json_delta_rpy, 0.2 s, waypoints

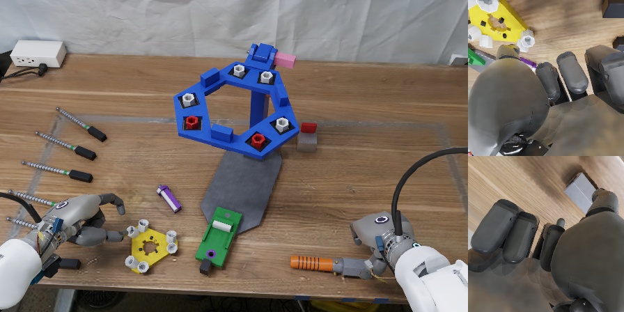R 370 -235 65, 0 -15 -99, -100 1 0, 57, tips -37 -133 237, -33 -202 239, -7 -141 131, 15 -145 126, 32 -144 124. L 425 264 59, 17 -46 -87, 94 34 1, 39, tips -50 136 239, -49 184 239, -18 134 146, 1 139 144, 16 150 121. Camera 2 10 853, 61 3 -79, 5 -100 1

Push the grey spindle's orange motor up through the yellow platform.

{"right": {"position": {"x": 0.0, "y": -0.2, "z": 0.0}, "rotation": {"roll": -0.1, "pitch": 0.0, "yaw": -0.1}, "grip": 0.62, "thumb": {"thumb_x": 0.3, "thumb_y": -0.6, "thumb_z": 0.0}, "little": {"little_x": 0.0, "little_y": 0.1, "little_z": 0.1}}, "left": {"position": {"x": -1.0, "y": -10.5, "z": -25.2}, "rotation": {"roll": -0.3, "pitch": 0.4, "yaw": -0.1}, "grip": 0.44, "thumb": {"thumb_x": 0.1, "thumb_y": 0.2, "thumb_z": 0.0}, "index": {"index_x": 0.1, "index_y": -0.3, "index_z": -0.1}}}
